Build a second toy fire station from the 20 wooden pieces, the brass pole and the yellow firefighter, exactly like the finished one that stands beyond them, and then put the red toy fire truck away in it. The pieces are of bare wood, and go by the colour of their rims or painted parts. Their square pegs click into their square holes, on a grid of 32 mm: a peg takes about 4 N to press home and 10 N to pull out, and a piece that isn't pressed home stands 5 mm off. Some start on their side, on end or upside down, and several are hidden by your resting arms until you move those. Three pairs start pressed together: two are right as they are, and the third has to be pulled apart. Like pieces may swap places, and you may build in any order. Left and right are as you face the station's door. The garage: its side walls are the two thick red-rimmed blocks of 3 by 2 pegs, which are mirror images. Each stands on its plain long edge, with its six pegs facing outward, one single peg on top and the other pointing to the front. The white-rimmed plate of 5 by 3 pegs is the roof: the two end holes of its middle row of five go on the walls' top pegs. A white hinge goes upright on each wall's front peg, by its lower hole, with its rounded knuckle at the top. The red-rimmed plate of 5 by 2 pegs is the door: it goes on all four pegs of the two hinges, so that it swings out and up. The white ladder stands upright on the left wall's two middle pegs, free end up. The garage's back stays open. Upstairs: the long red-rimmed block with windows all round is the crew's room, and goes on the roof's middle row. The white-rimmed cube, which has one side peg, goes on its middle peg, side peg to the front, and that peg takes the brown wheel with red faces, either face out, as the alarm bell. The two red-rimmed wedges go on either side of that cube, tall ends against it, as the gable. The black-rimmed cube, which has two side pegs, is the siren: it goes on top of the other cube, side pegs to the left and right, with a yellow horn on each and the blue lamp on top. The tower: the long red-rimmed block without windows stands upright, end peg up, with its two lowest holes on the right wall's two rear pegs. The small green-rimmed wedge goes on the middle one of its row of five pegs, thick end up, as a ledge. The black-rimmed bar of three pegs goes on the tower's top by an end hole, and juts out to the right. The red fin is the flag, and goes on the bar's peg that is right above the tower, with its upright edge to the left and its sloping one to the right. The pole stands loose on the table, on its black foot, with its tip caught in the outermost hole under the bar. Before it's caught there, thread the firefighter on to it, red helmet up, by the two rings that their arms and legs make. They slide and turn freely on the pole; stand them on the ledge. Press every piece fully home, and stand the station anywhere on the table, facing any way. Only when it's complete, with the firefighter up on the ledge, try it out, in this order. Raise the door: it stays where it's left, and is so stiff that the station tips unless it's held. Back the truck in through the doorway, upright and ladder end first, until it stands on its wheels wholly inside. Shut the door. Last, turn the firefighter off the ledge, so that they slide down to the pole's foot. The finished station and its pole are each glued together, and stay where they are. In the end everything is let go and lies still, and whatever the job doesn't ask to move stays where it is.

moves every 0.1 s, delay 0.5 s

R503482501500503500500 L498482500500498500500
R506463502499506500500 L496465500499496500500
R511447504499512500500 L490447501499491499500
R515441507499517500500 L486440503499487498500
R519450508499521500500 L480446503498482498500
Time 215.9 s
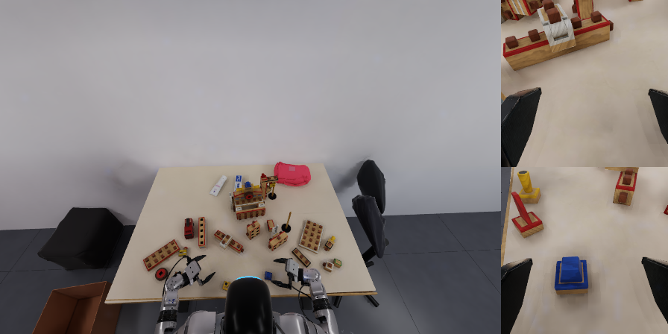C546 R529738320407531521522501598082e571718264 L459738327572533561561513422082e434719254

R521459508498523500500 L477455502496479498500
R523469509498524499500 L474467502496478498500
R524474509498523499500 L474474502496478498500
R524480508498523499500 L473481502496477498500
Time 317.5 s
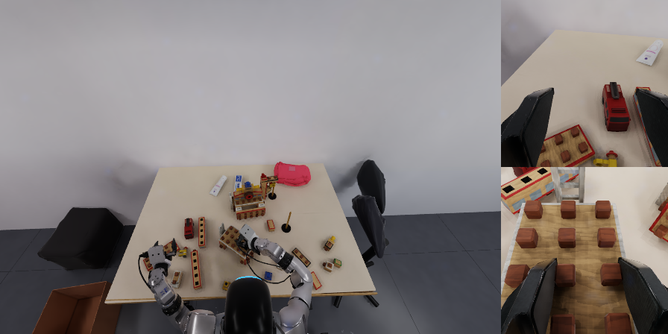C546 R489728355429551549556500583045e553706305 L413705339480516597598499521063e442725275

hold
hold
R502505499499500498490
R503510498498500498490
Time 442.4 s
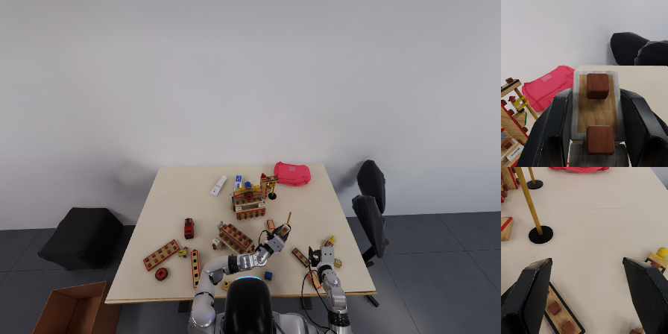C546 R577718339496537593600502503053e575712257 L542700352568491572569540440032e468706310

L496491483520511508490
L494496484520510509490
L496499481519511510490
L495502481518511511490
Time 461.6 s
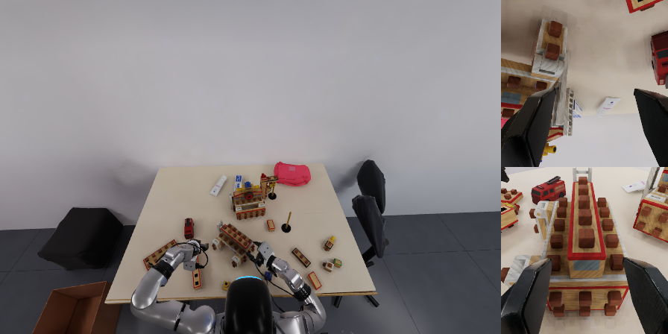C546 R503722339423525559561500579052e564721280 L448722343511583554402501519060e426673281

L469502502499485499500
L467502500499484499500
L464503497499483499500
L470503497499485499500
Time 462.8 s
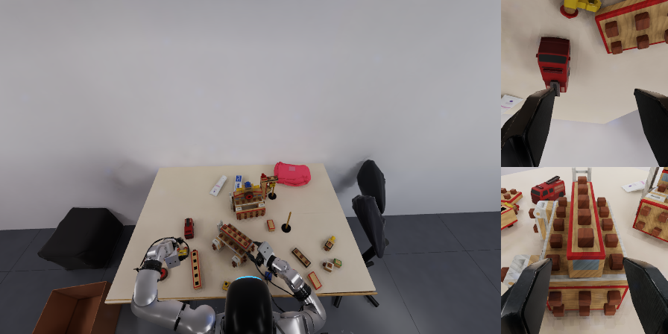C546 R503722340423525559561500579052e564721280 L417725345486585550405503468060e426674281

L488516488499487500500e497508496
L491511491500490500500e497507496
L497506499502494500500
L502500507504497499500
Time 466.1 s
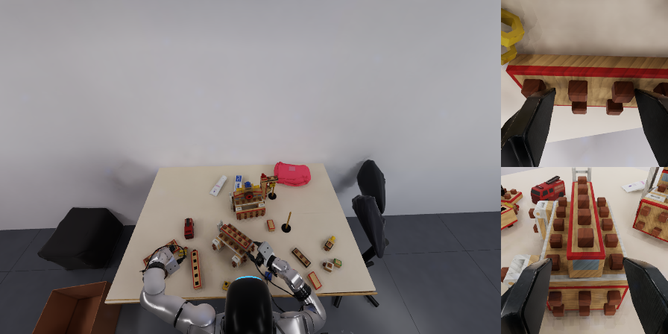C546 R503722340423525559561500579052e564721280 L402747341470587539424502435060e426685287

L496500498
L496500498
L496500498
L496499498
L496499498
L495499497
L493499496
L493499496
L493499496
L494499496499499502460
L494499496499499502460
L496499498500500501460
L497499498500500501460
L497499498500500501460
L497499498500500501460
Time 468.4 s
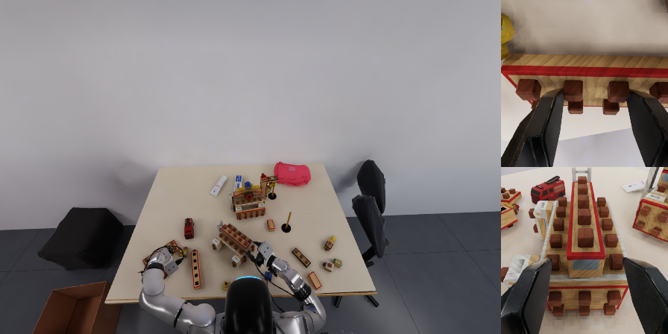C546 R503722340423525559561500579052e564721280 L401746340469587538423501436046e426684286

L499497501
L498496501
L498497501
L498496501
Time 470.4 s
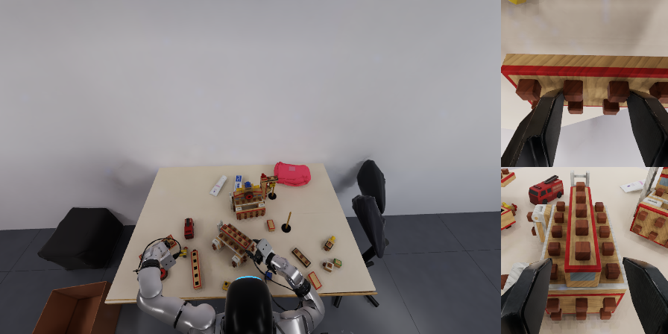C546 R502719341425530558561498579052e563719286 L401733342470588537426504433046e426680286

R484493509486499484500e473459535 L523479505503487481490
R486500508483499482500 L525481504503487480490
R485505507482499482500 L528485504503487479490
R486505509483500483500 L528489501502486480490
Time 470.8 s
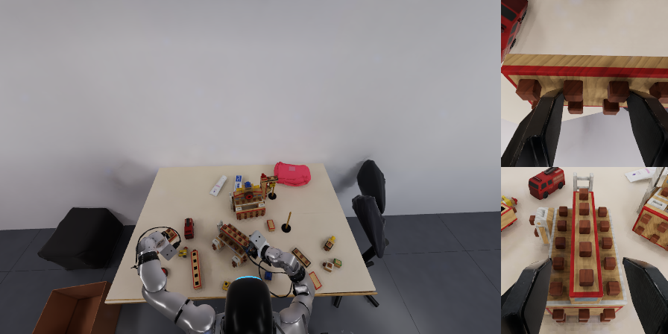C546 R499714343430545555561499579052e556712299 L404723344479592534435513425046e429678291

R486513510484501483500 L528492499502486480490
R488520512485501483500 L530493499502487480490
R492528513489502485500e475470502 L532495499502487479490
R495529514493503488500 L531496498502487479490
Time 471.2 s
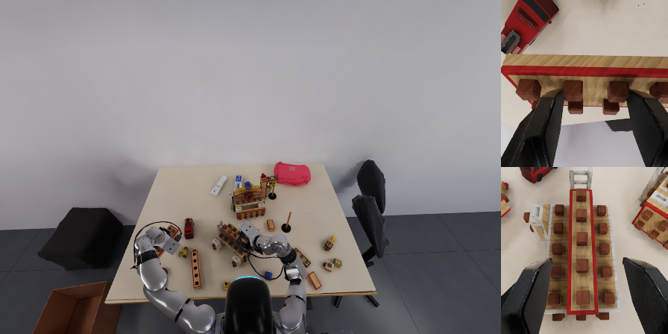C546 R493710347439564547560498580052e547700309 L410717345491594532451524416046e430677291

R498521509496502493500 L531498497502487479490
R501510506499502496500 L532498498503487480490
R502500505 L532499497503487480490
R500497502 L532500496502487480490
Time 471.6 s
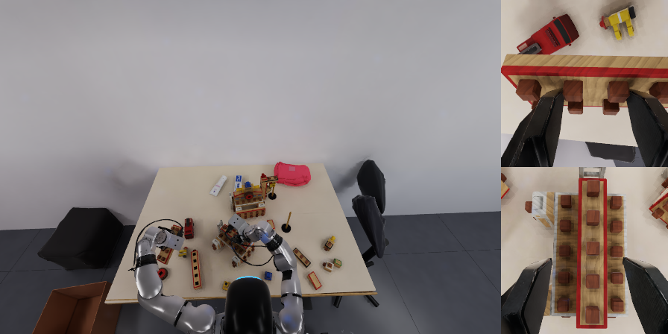C546 R487713350453582533559501581052e536686313 L417715344506594533473534410046e427676286

R500497502 L531501495502487479490
R500496502e502492499 L530502495502487480490
R500496501e503491499 L529503494502487480490
R498497499 L530504493501487480490
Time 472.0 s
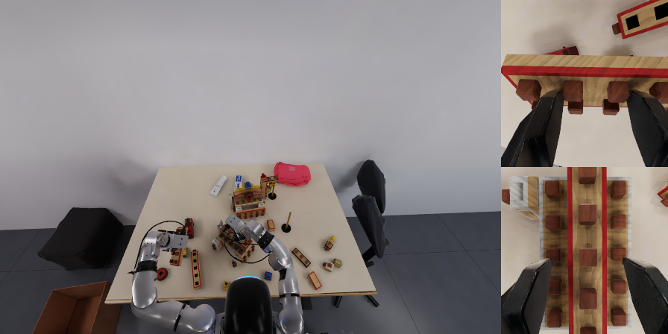C546 R486720352460587529561501580052e531683313 L425715342519591536494538408046e425675281

R498498500 L529505493501487480490
R499496501 L530506493501487480490
R499495502 L528507492501486480490
R499496501 L528508491501486480490
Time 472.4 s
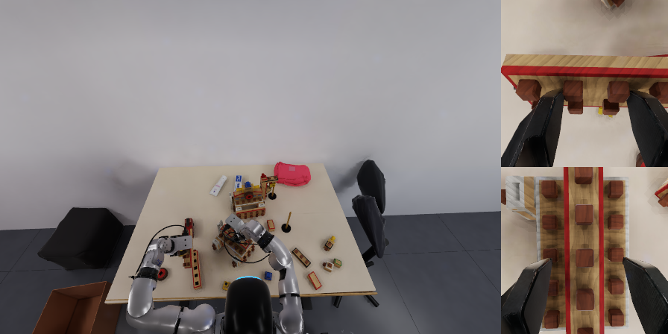C546 R486720353461587530561500579052e531682313 L435717339533584543521538410046e425674275

R499496501 L528511491501486480490
R499496501 L528513491502487480490
R499496501 L527516491502487480490
R499496501e502492499 L526518492502487480490
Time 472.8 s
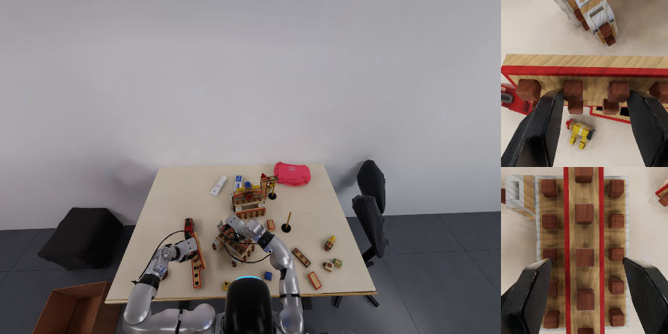C546 R486721353461587529561500579052e532681313 L444719336543575551544532416046e424673270

R499496501e502492499 L519511496502491486490
R499496501 L517511497502493488490
R499497501 L513512498501493490490
R500496501 L514514497500494490490
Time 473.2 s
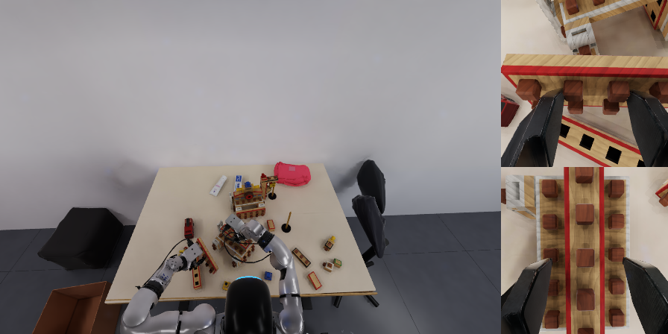C546 R486721353461587529561500579052e532681313 L451724333548566558561522424046e424672268

R500495501 L511510499501495491490
R499495502 L508505499501497494490
R499495501 L507504502501498496490
R500495502 L506503504501498497490
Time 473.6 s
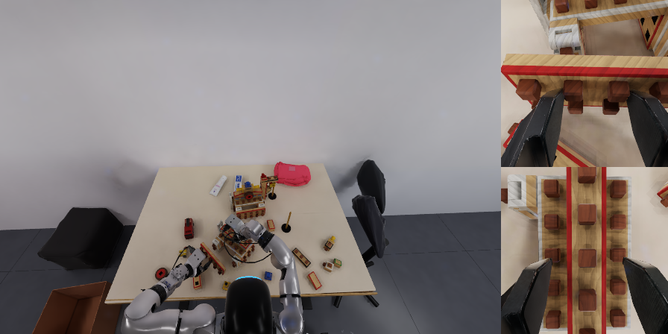C546 R486721352461587529560501580052e532679313 L457731331550556566575511434046e424675270

R499496501 L507504504501498497490
R499496502 L506503504501498497490
R499495501 L507503504500498497490
R499495502 L507503504500498497490
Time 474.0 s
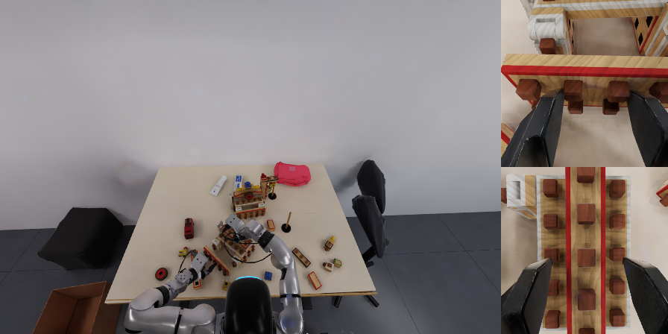C546 R486721353461587529561500580052e532679313 L461735330552552568578504438046e423678273

R499496501 L505502503
R500496502 L503500501
R500496502e501493499 L502499501
R499496501e501493499 L502499500
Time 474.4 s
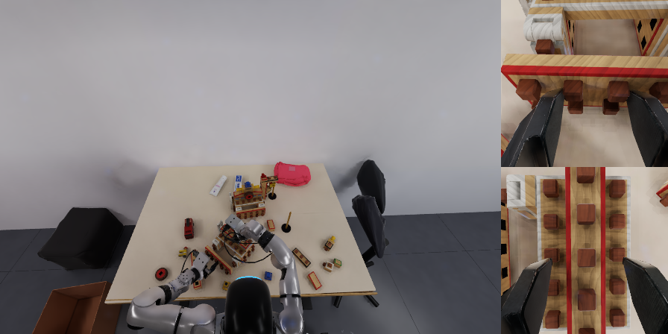C546 R486721353461587529561500579052e532679313 L462736332551550570580503440046e423680276

R499496501 L502498500
R499496501 L502498500
R500495502 L503498500
R500494502 L503498500
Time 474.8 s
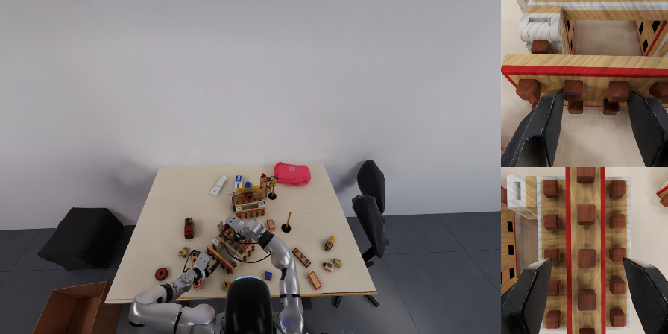C546 R486721353461587529561500579052e532679313 L463737333550550571581503441046e423681277

R500495502 L502498500
R499495502 L502498500
R499495502 L503498499
R500495502 L502498500
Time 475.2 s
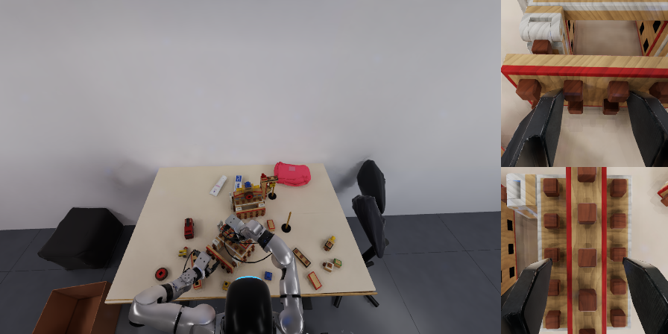C546 R486721352461587529560500580052e532678313 L463737333550550571581502441046e423681277

R499495502 L503498500
R495502504 L504498500
R493507507 L505497500499501498490
R493508508 L506496500
R496508509 L506496500
R497506508 L505496501
R498505507 L504497501
R498504507502501500500 L504497502
R499502505 L504497501
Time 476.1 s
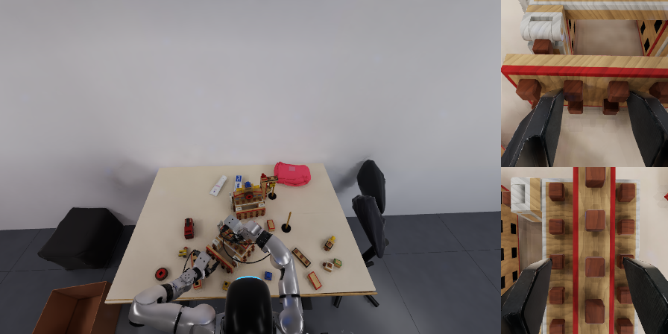C546 R484723353460587528560502580052e530679313 L463737333550550571581502441046e423681277

R499502506 L504497501
R499503506 L504497501
R499503506 L504497501
R500501505 L504497501
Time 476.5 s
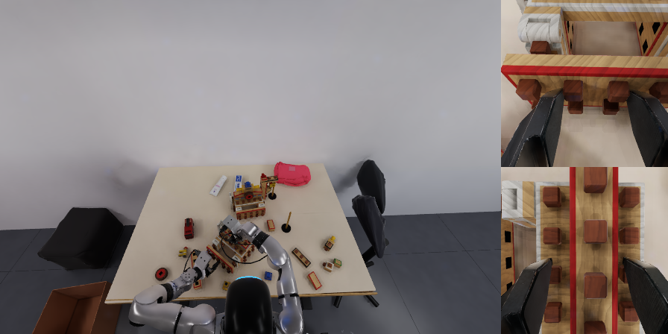C546 R482726354460587529560502580052e528681313 L464737333550550570581501441046e423681277

R501499504 L504497501
R501498504 L504497501
R501497503 L503497501
R501497503 L503498501
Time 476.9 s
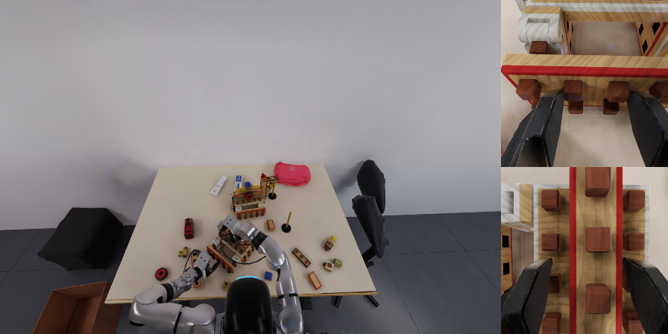C546 R481728355459587529560502580052e526682313 L464737333550551570581501441046e423681277

R501497503 L502498500
R502497503
R501497503
R501497503
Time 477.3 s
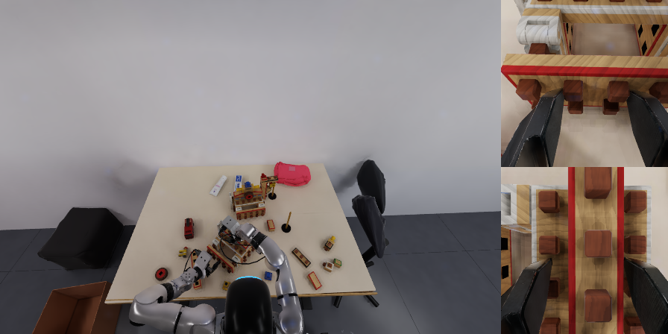C546 R481729355459587529560502580052e526682313 L464737333551550570581501441046e423681277

R502497503
R501497503
R501497503
R502497503
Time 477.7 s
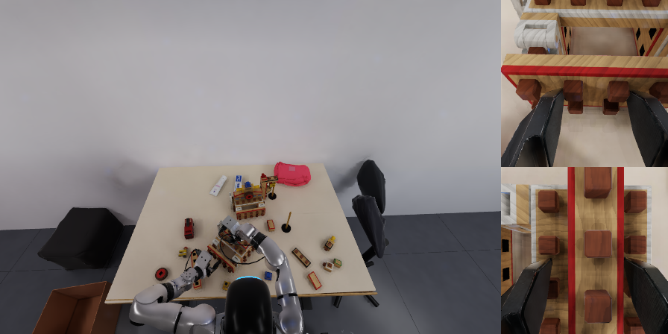C546 R481729355459587529560502580052e526682313 L465737333551550570580501441046e423681278

R502496504 L500500501
R502496504 L501501502
R503496505 L502500503
R502496505 L503500503
R502496505 L503500504501500500490
R502495505 L504500504
R501495504 L503499503
R501495504 L501499502
R501495504 L501499502
R501495504 L501499502
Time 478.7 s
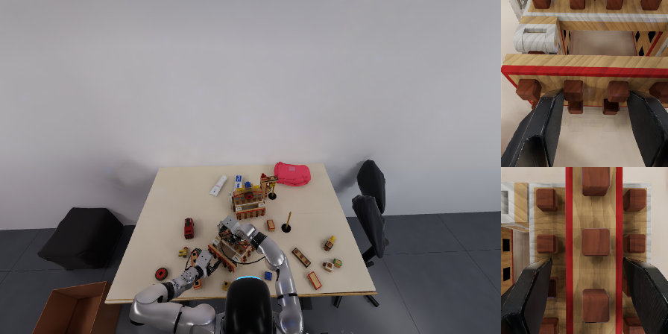C546 R482729355459587528560502580052e526682313 L465736334552550570580500440046e424681278

R501495504 L501499502
R501495504 L501499502
R501495504
R501495504
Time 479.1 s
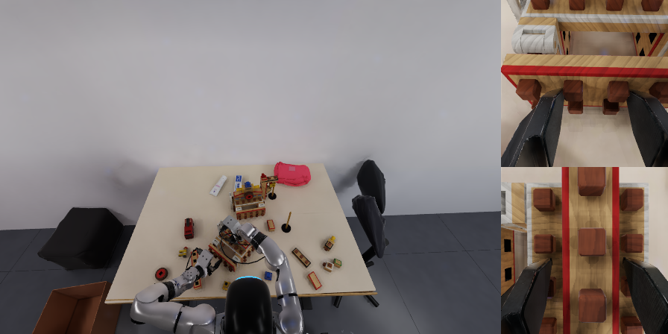C546 R482729356459587528560502580052e526682313 L466737334552549570580500440046e424682278

R501497503
R500498502
R500497502
R500497502
R500497502
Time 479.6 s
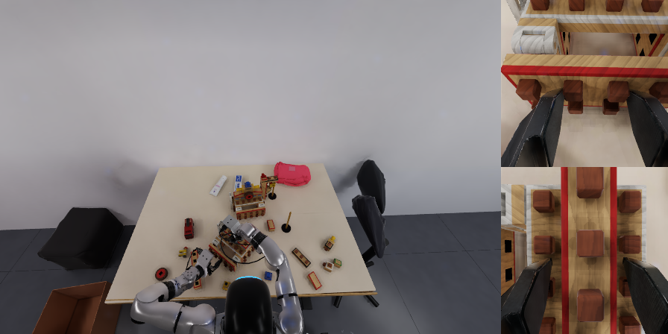C546 R482729356460587529560502580052e526682313 L466737335552549570580500440046e424682279

R501497502
R501498502
R501498502
R501498502
R501497502
R501497502 L500499500500500499514
R501498502 L500499500500500499512
R501498502 L500500500500501500510
R501497502 L499503498
R501497502 L499503498
R501497502 L499503498
R501498502 L498502496
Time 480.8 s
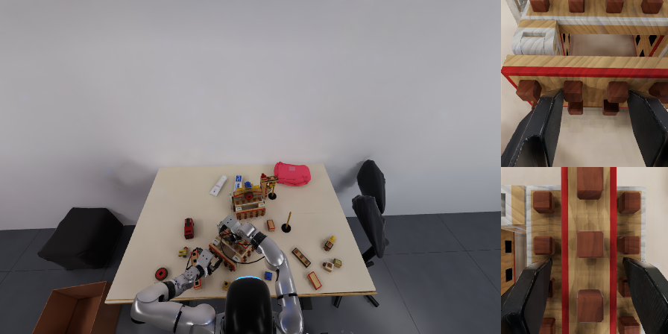C546 R482729356460587529560501580052e525682312 L466736335552549570580501440046e424682279

R501498502 L497501494
R501498502 L495500492
R501497502 L495500491
R501497502 L494500489
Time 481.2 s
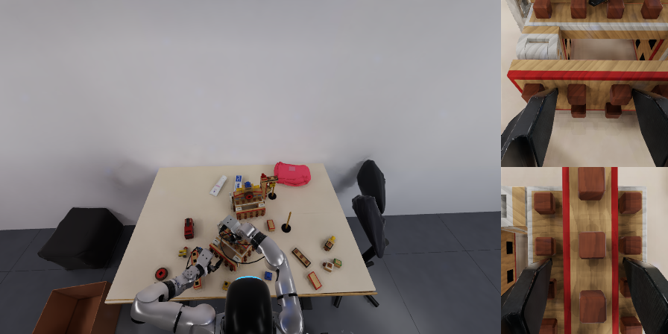C546 R482729356460587529560501580052e525682312 L466735335552547571580501440056e424682279

R501498502 L493500487
R501498502 L498507486497500501461
R501498502 L502512487497500501461
R501498502 L505515488497501501474
R501498502 L502512491497501501493
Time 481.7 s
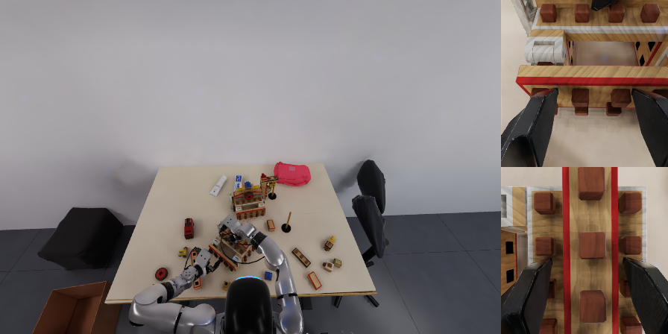C546 R482729356460587529560501580052e525682312 L465734335552547571580501440056e424681277

R501498502 L502511493497501501500
R501498501 L503512495497500501500
R501498501 L503513495497500501500
L503513495497500501500
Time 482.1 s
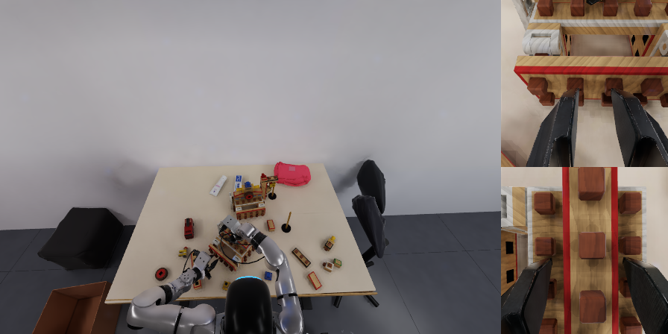C546 R482729356460587529560501580052e525682312 L465734332552547571580501440021e423680275

L502512495497500502500
L501510495
L499508495
L499507495
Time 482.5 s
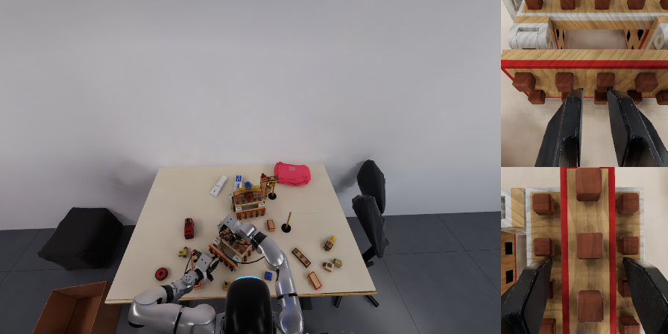C546 R482728356460587530561501580052e525682312 L466736331553547570580501439018e423681277

L499507495
L498507495
L498506495
L498506495
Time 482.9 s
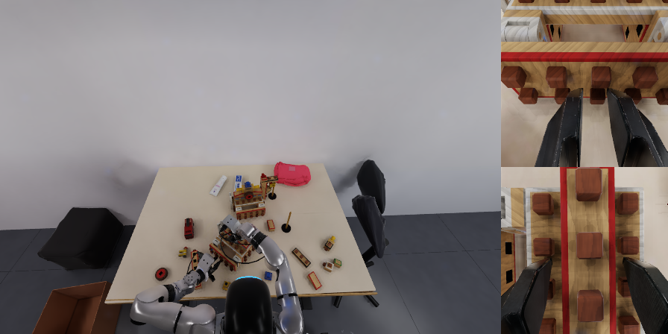C546 R482728356460587530561501580052e525682312 L468738331553547570580501440018e423683278

L498506494
L498506495
L498506495
L498506495
L498506495
L498506495
R500501500500500500460 L498506495
R500500500500500500460 L498505495
R500500500500500500461 L499504497
R500501501500501500469 L500502498
R500501501500501500469 L500502498
R500500501500500500469 L501502498
L504505499
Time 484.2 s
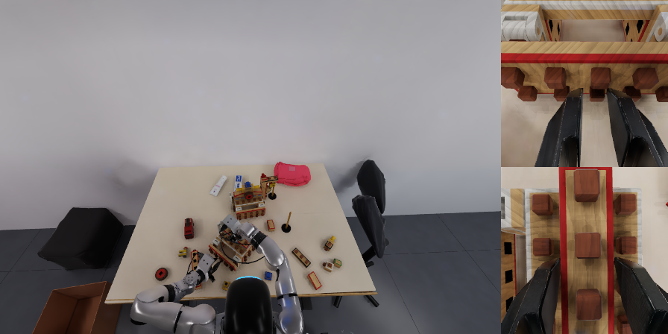C546 R482728357460587530561500579039e526681312 L468738331553548570580501440018e423683278

L507507501
L507507502
L504504504
R498503497499500500490 L504499505501499500500
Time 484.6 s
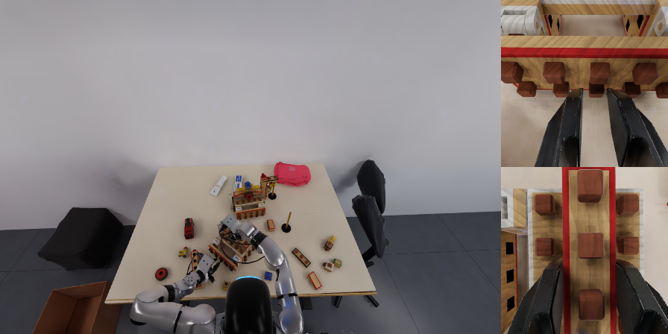C546 R482728356460587530561501579031e525681312 L467739330552549569580501439018e423683278

R496504494498499501490 L506495507502500498500
R494506491496498501490 L508492508503500497500
R493508488495498501490 L509491508503501497500
R492509486494497502490 L509489509504501497500
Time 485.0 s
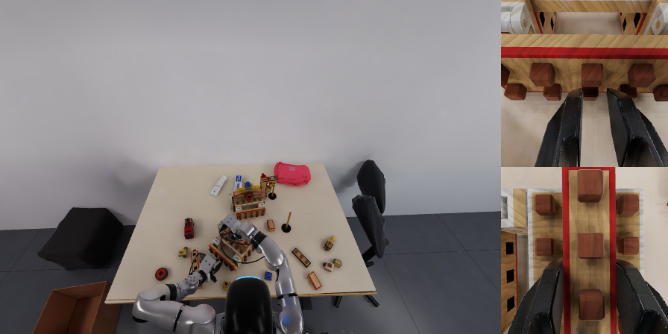C546 R482728356460587530561501579031e525681312 L469740331553549569579500439018e424685280

R490511483493497502490 L511487510505502496500
R488513480491496502490 L514484511506502494500
R487514478490496503490 L516481513507502494500
R486515475489495503490 L517478514508502493500
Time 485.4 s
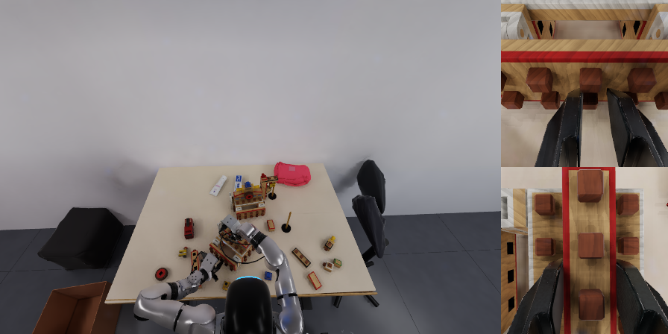C546 R482728356460587530561500579031e525681312 L471740332553548570579501439018e424685281

R483517471488493504490 L519476515509503493500
R483517471488493504490 L518476514509503492500
R483516471488493503490 L516477512508503493500
R488511480492495502490 L510486506505502495500
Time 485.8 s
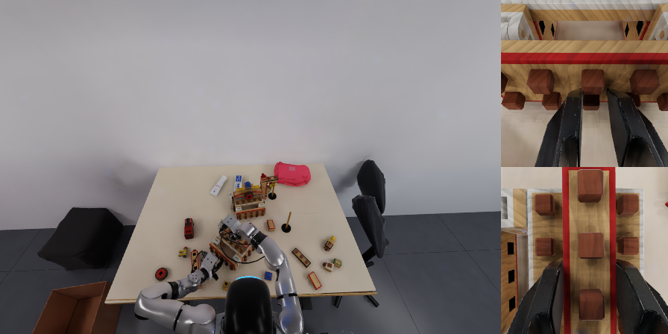C546 R482728357460586531562500579031e525682312 L471740333552549570580502439018e424686282

R493507487495496501490 L504492501502501497500
R495504492497497500490 L502497498500500498500
R497503494498498500490 L500499497499500499500
R498503495 L498500495
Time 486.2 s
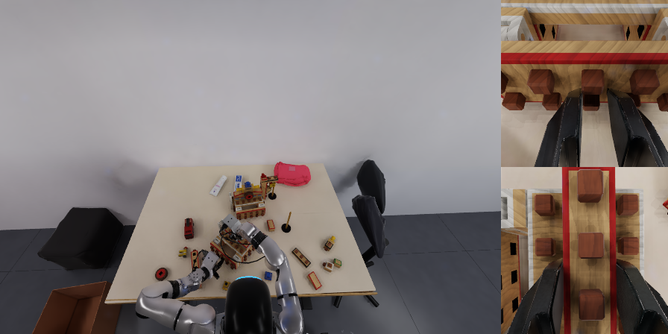C546 R482728357460586531562500578031e526682313 L471740334552548570580502440018e424686282

R497502495498498500490 L496501492499500500500
R498502496 L494502491
R498502497499499500490 L495502491
R499501498 L496502492499500500500
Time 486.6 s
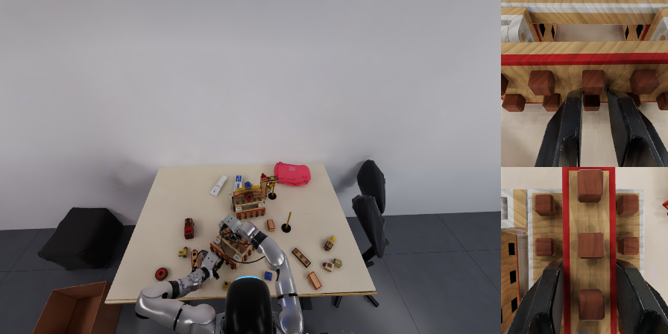C546 R482728357460586531562500579031e526682313 L471740334553548570580501440018e424686282

R499501498 L496501493
R499500499500500500490 L496501493
L497501493
L499501495
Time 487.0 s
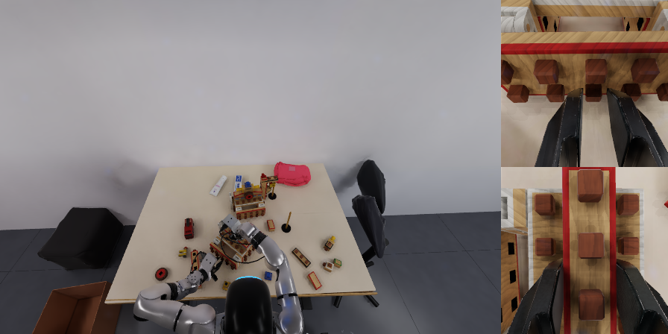C546 R482728357460586531561500579031e525681312 L470740332552548570580501440018e424685280

L501501497
L501501498
hold
hold
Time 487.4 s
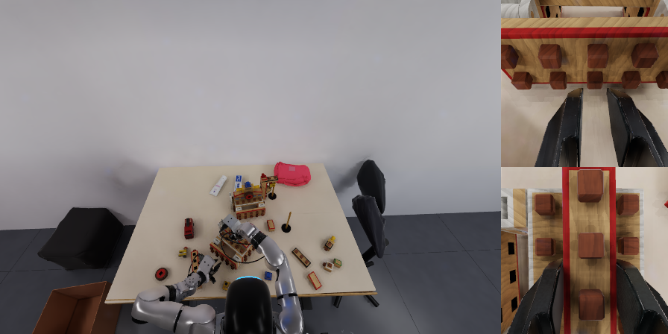C546 R482728357460586531561500579031e525681312 L468741330551549570580501441018e424684279

hold
hold
hold
hold
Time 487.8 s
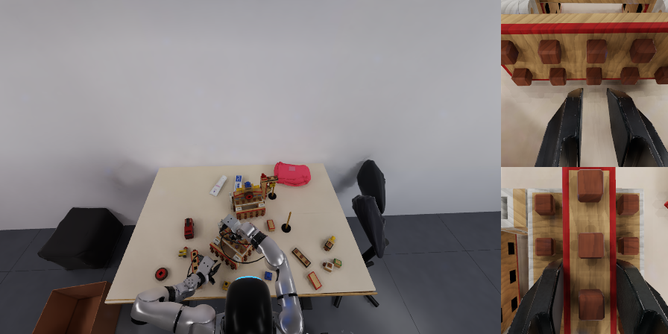C546 R482728357460586531561500579031e525681312 L467741329552549570580501440018e423684278

hold
L491499503499500500500
L481498506
L475497514
L477496519500497500500
L480496520501497500500
L483497517
L488498513
